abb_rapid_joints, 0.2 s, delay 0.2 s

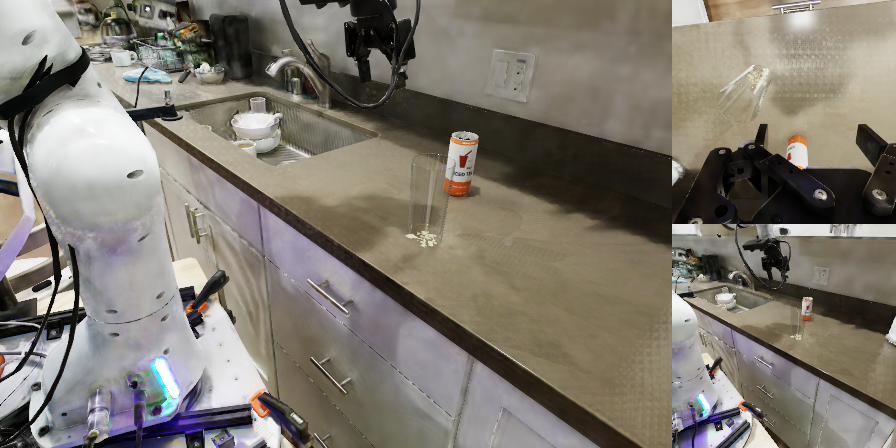R joints 2 -22 13 -134 -2 120 14, 457 108 263, 14 -8 -99, -5 99 -9, 88. Camera 7 -505 438, 43 74 -51, 86 -51 0
MoveAbsJ [2.2,-21.8,12.8,-134.0,-2.2,120.4,13.6], vmax, fine, tool0;
g_MoveTo 87.8;

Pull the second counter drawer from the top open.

MoveAbsJ [-1.5,-22.6,12.2,-135.2,-0.9,119.3,14.1], vmax, fine, tool0;
